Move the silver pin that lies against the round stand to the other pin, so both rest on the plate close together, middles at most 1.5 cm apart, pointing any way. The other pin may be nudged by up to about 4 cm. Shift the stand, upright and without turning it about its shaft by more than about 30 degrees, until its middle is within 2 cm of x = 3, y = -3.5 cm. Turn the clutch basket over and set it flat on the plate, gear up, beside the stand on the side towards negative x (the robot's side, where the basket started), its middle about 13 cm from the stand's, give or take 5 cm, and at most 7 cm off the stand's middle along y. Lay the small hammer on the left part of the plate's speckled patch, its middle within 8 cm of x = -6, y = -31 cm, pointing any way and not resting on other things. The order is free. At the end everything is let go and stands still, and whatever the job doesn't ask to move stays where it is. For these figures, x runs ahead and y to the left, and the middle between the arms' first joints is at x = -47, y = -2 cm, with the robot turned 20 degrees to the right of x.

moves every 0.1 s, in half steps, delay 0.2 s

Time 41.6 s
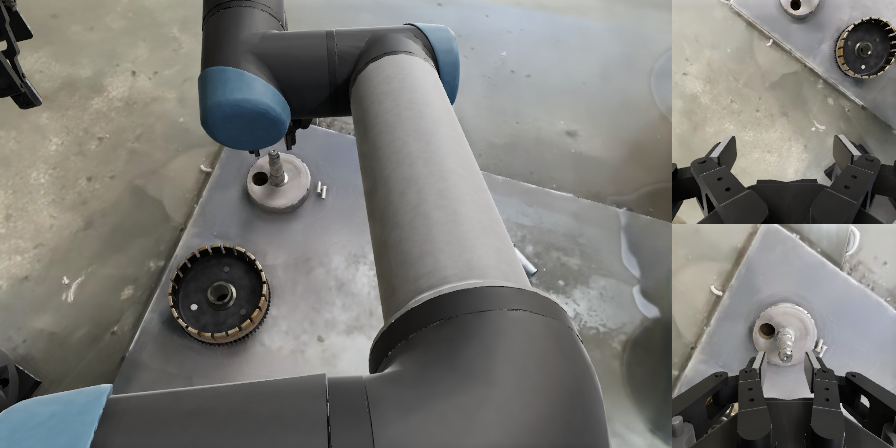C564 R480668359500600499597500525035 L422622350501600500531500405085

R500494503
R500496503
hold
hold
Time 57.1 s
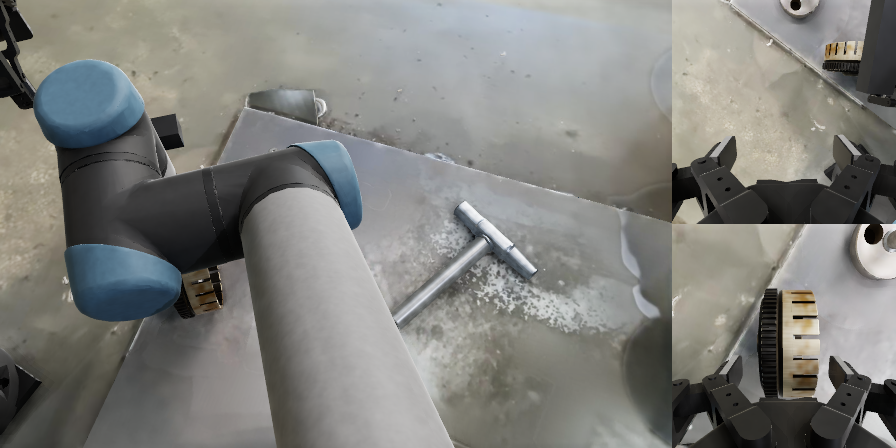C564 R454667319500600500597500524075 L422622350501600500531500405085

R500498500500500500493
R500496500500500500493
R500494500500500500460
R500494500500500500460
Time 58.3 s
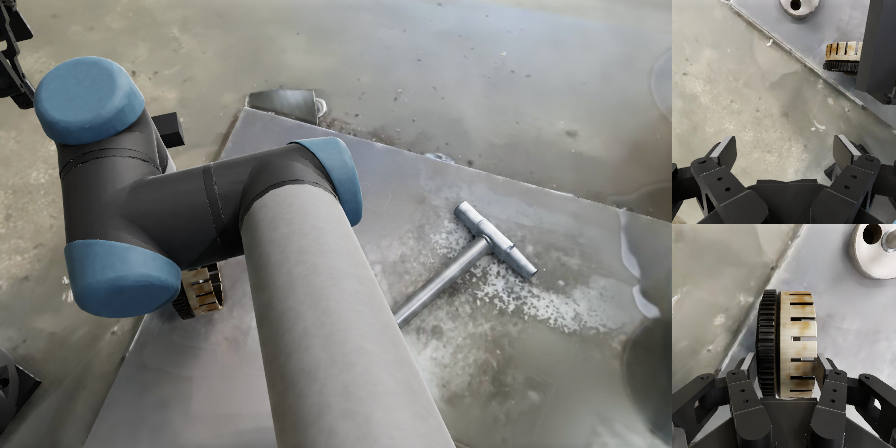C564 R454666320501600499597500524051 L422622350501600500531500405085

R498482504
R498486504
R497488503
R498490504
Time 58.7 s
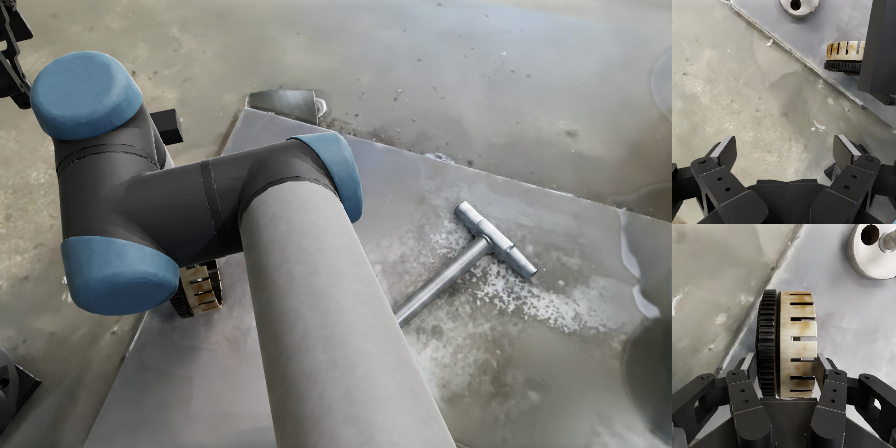C564 R454665320501600499597500524051 L422622350501600500531500405085

R500490503
R500490503
R499492501
hold
hold
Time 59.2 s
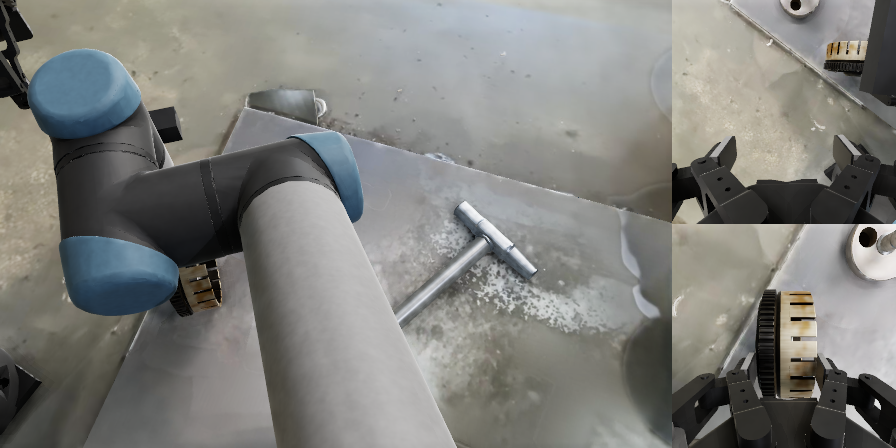C564 R454664320500600500597500524051 L422622350501600500531500405085

hold
R508498503497500508490
R518498505495500518490
R528498507493500525490
R529498506493500528490
R529498506493500528490
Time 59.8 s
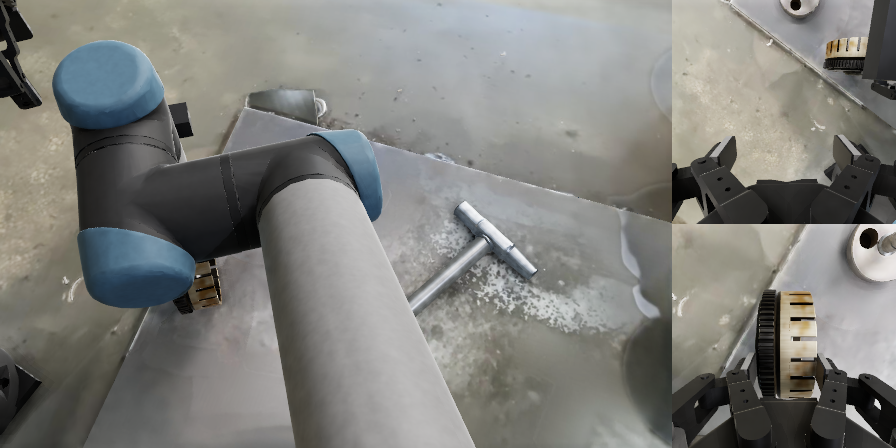C564 R456664321491600498597509524051 L422622350501600500531500405085

R531502504493500528490
R530504503492500526490
R530506503492500526490
R530506503493500528490
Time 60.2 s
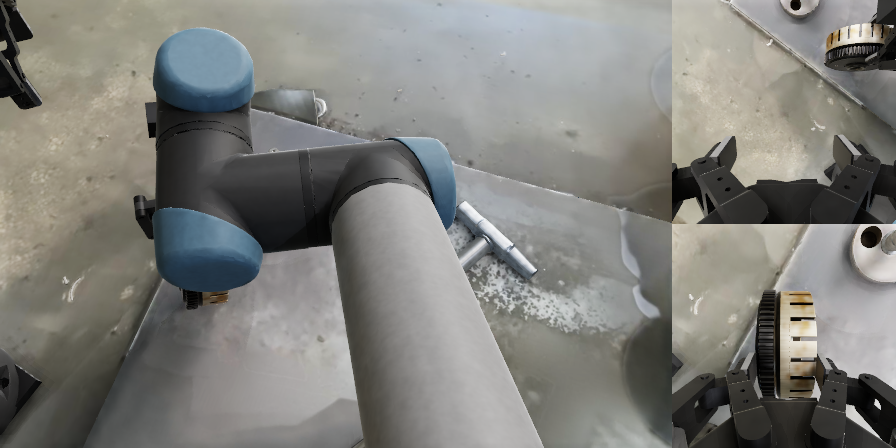C564 R462663322475597494594526524051 L422622350501600500531500405085

R531510502493500528490
R530510503491500529490
R528512501490500528490
R527516503490500528490
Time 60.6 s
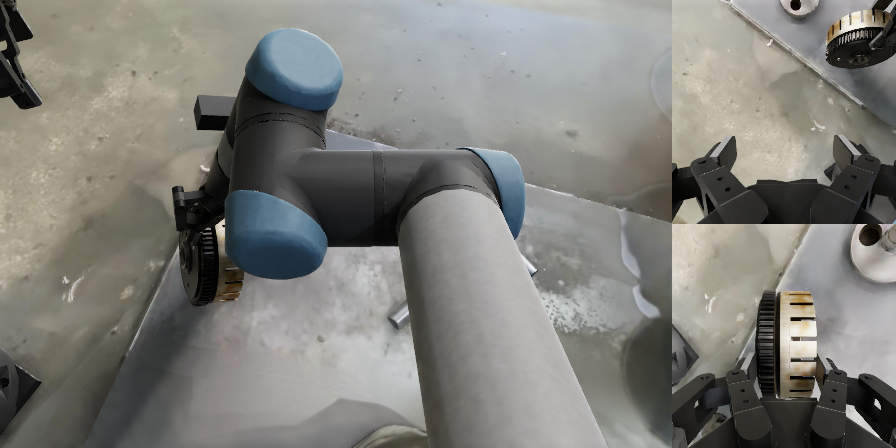C564 R467663324459591491588542522051 L422622350501600500531500405085

R528516504490500528490
R527518503491500529490
R528518504491500529490
R525520504491500529490
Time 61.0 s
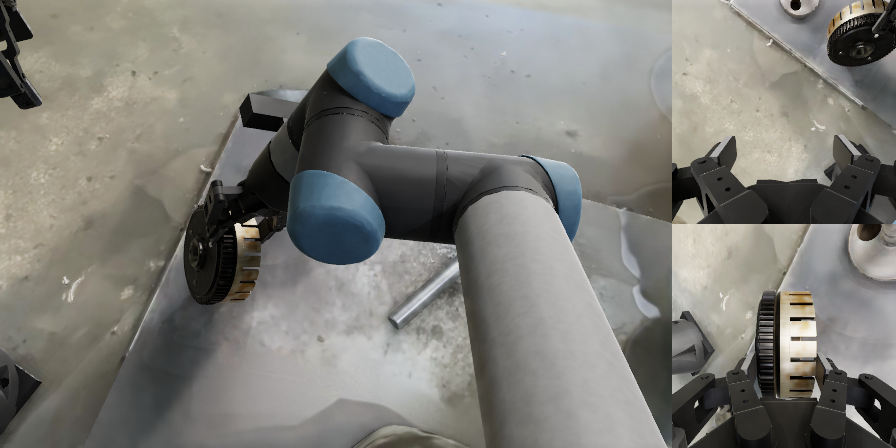C564 R472665325444582486579558520051 L422622350501600500531500405085

R525522504491500529490
R522522504491502529490
R522522504491502529490
R522522504491500529490
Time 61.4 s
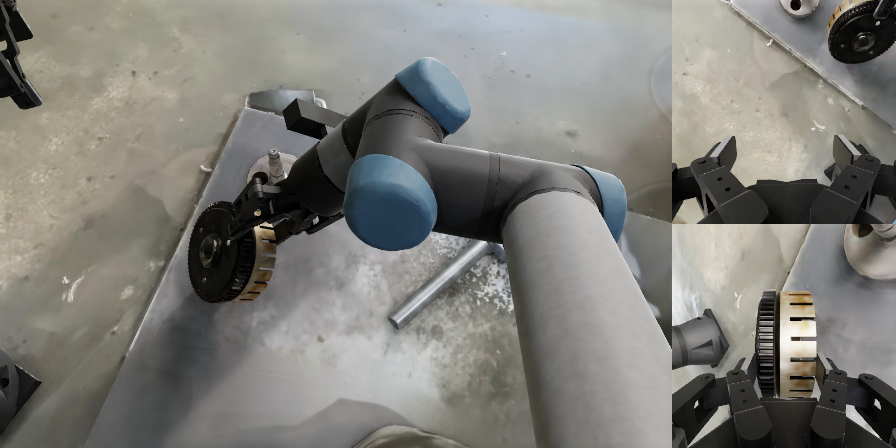C564 R477668326431570483568572518051 L422622350501600500531500405085

R522524504491500529490
R517520504493500522490
R511520503495502515490
R506518500497500508490
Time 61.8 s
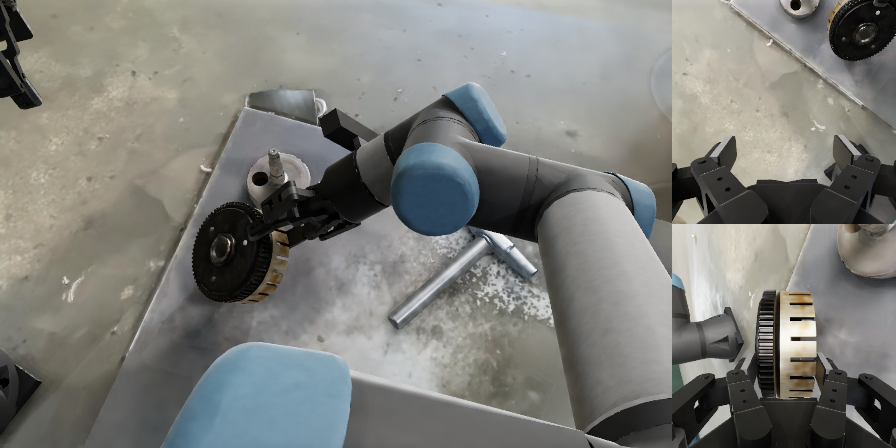C564 R481672327420557480555582514051 L422622350501600500531500405085

R503518500497500505490
R499514499
R499510499
R499506499
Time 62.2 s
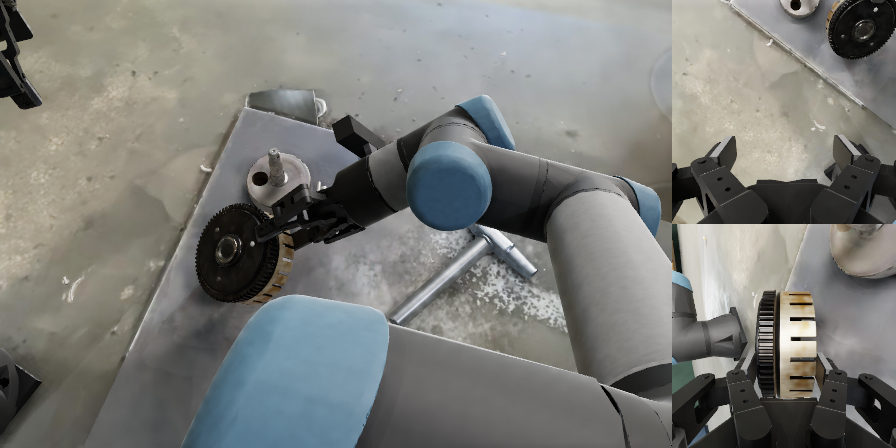C564 R482674327418554480552584514051 L422622350501600500531500405085

R497510497
R497514497
R497522497499502501514
R497528497499502501508
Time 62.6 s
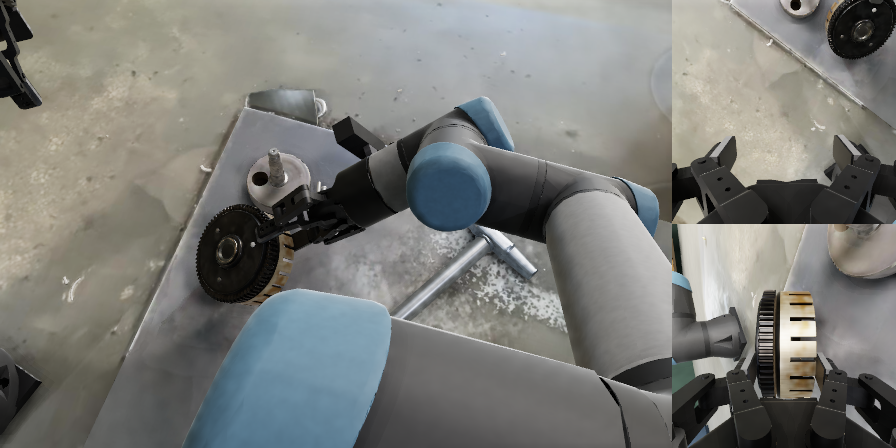C564 R481675327418554480552584514051 L422622350501600500531500405085

R499534496499500501514
R500500500500500500508
R500500500
R501472504
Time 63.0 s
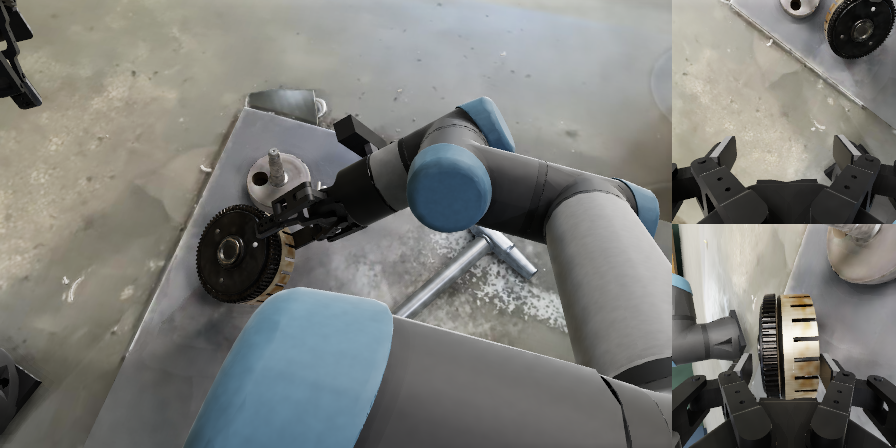C564 R481678328418553481552585514064 L422622350501600500531500405085

hold
R500504497
R500504497
R495506497
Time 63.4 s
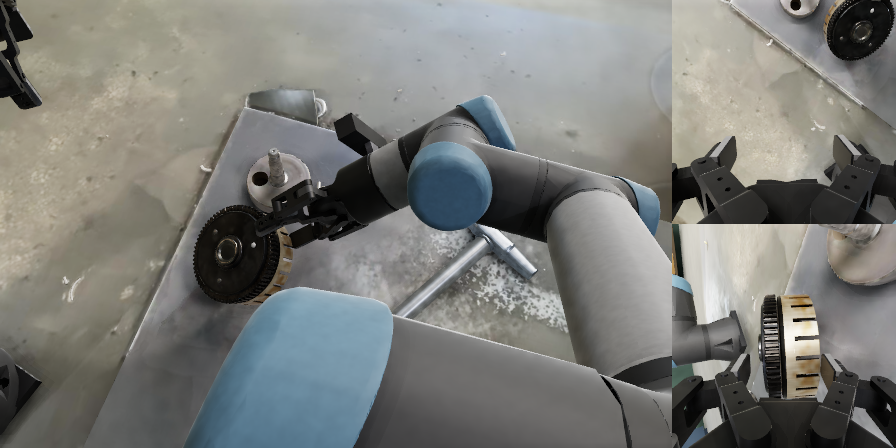C564 R482674328418554481552584514064 L422622350501600500531500405085

R490510495
R492512494
R495514494499496501500
R497514494
R499516493497496500500
R499516493497498500500
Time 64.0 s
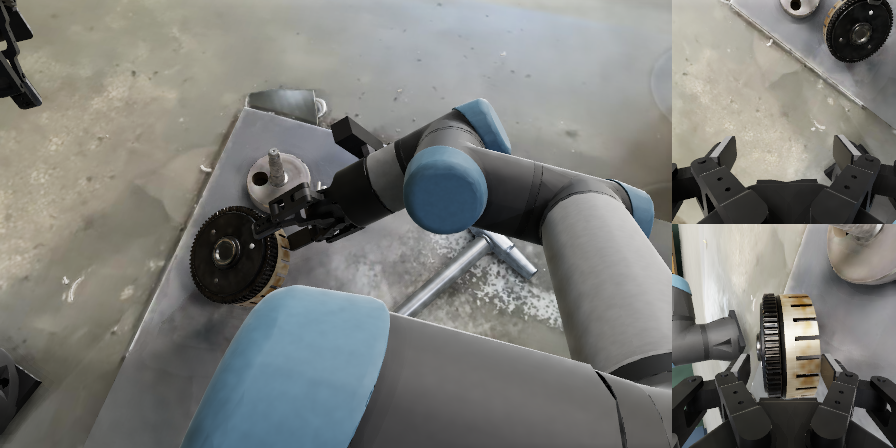C564 R481676328418553480551584515064 L422622350501600500531500405085

R500514494
R499512496
R500510497
R500512497497498500500
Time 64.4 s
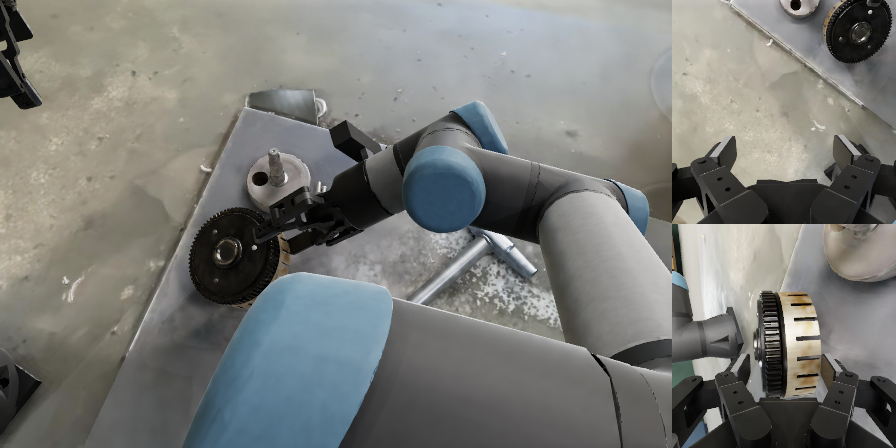C564 R481677327418553479551585515064 L422622350501600500531500405085

R502512496
R500512497
R500510497
R500510497
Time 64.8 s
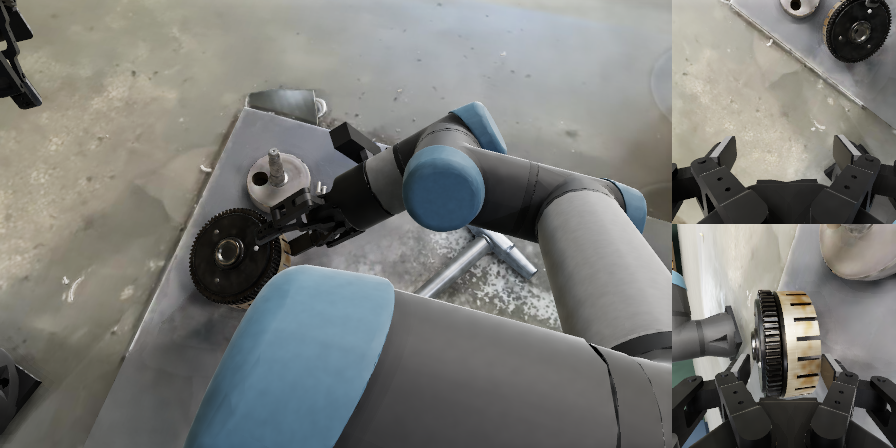C564 R481679327418553478551585514064 L422622350501600500531500405085

R500510497
R501510499
R501510499
R503510497
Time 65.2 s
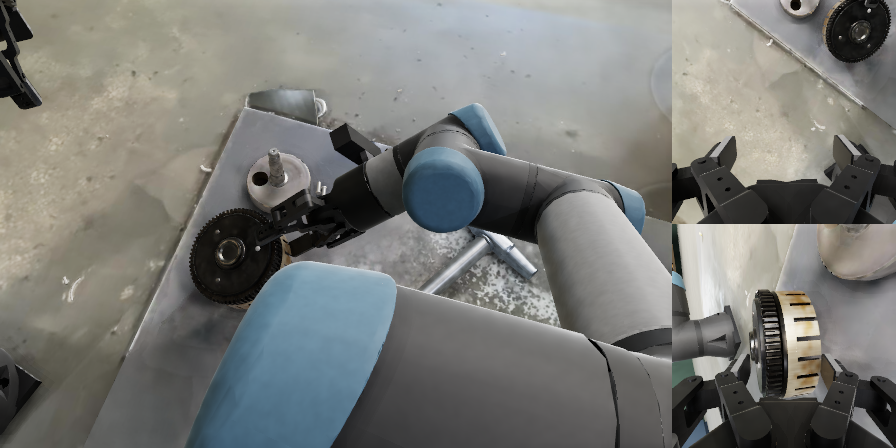C564 R481680327418553478551585514064 L422622350501600500531500405085

R502510496
R503510497
R501510499
R501510499
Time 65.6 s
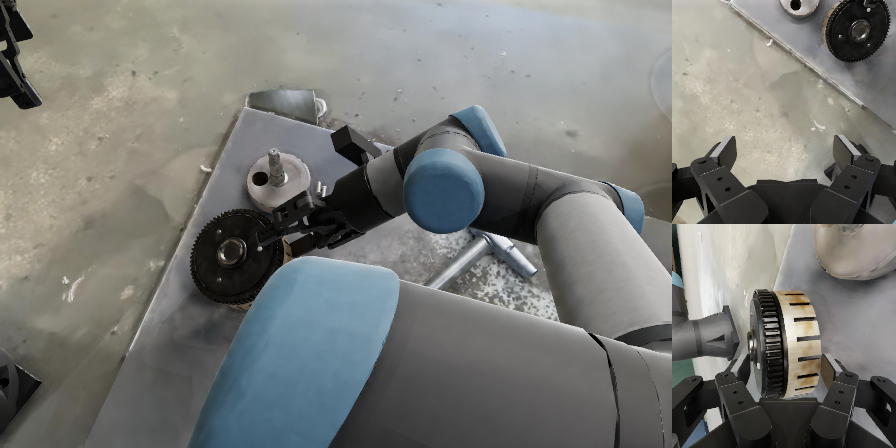C564 R481680327418553478551585514064 L422622350501600500531500405085

R501510499
R501508499
R500506497
R500504497
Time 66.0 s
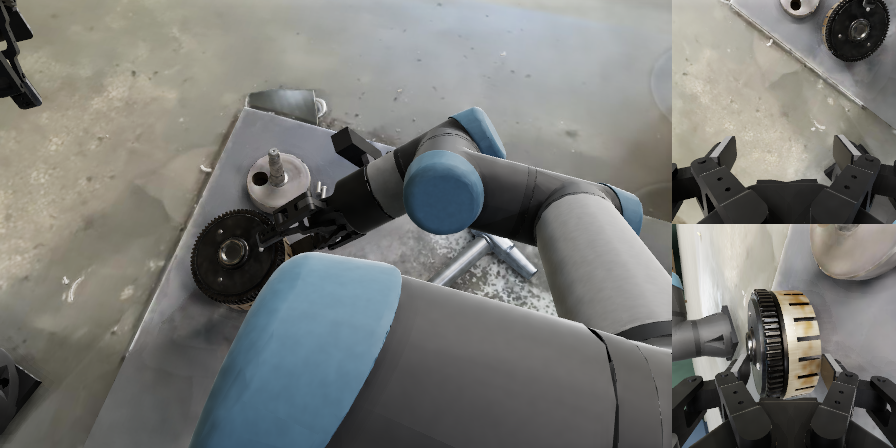C564 R481681328418553478551585514064 L422622350501600500531500405085

R500504497
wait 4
R501504499
R500508500
R500512500
R500514500
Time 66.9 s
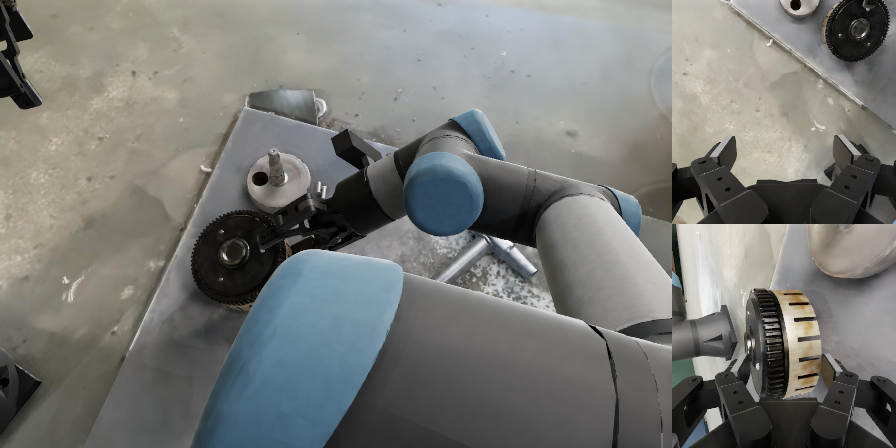C564 R482682327418553478551585514064 L422622350501600500531500405085

R500516500
R500516500
R500514500
R500512500
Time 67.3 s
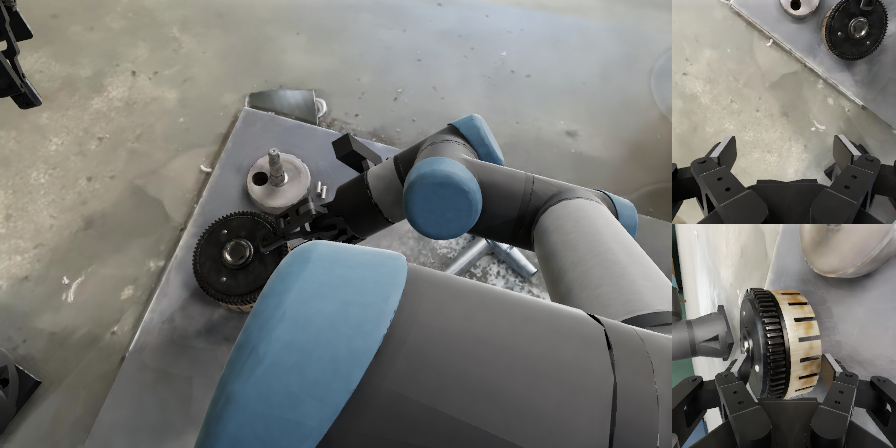C564 R482685327418553478551585514064 L422622350501600500531500405085

R503510500
R503506500
R510502502
R514500504
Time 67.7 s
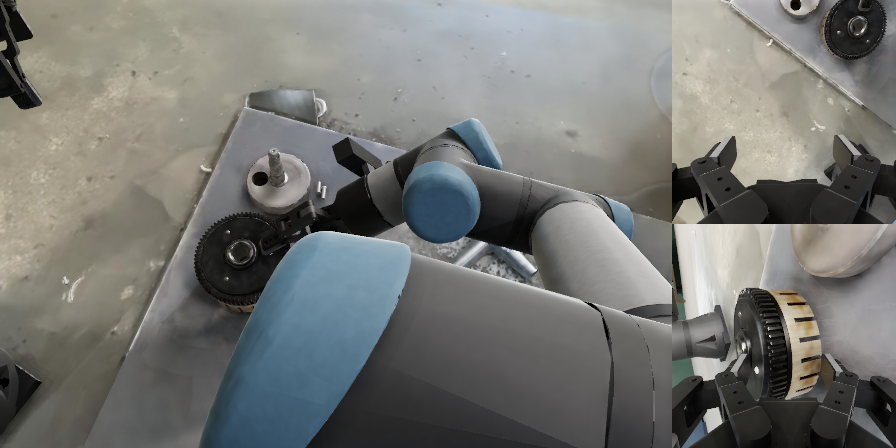C564 R482687327418553478551585514064 L422622350501600500531500405085

R522496507
R526492508
R522492507
R518486505500500500511
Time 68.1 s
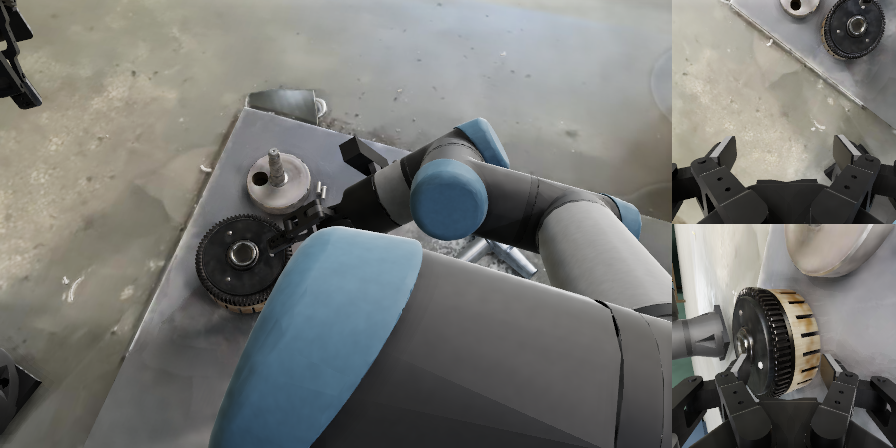C564 R485686328418553478551585514064 L422622350501600500531500405085

R517480504500500500511
R522472507500500500509
R524472508
R522470510
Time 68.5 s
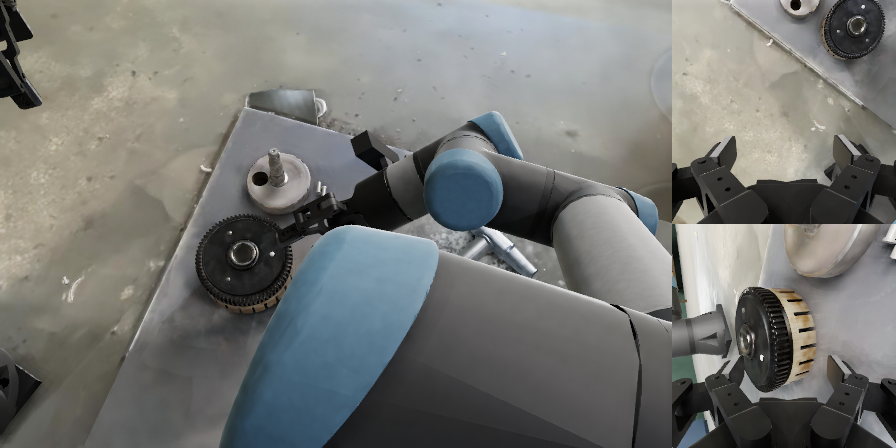C564 R488684329418553477551585514075 L422622350501600500531500405085

R518472508
R517470507501500499510
R517468507501500499510
R517466507501500499509
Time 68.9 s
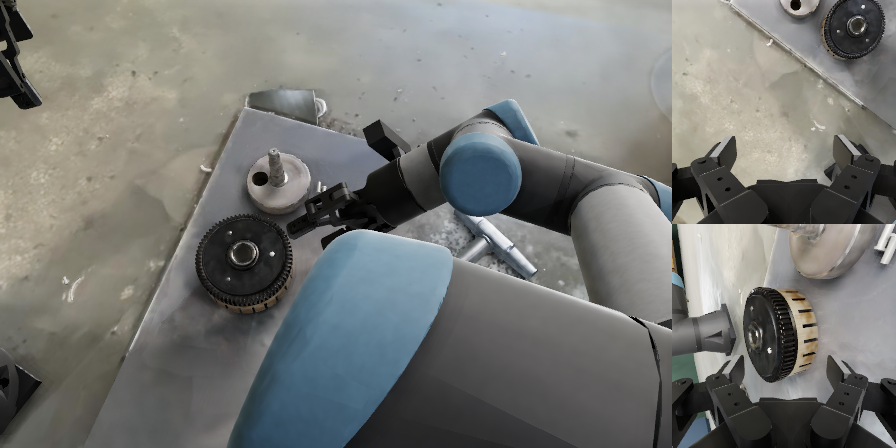C564 R492680330418553477551585513075 L422622350501600500531500405085

R517466507
R514472506
R510482505
R503490503
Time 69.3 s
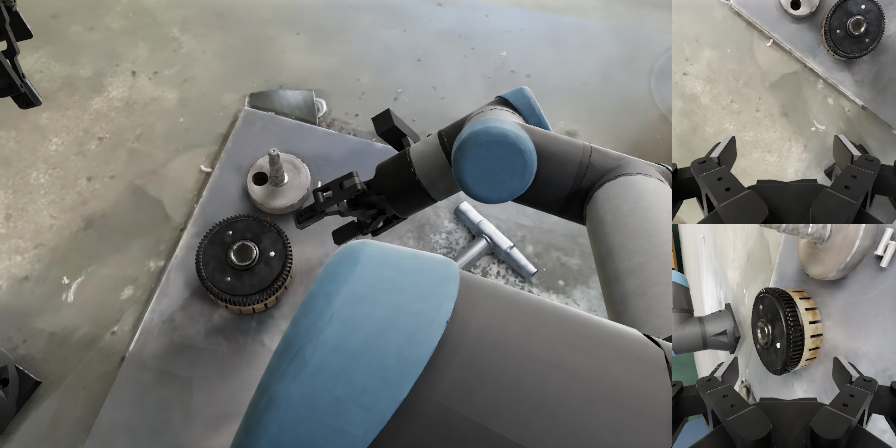C564 R494675330418553477551585513084 L422622350501600500531500405085

R501494501
R501494501
R501496501
R501496501
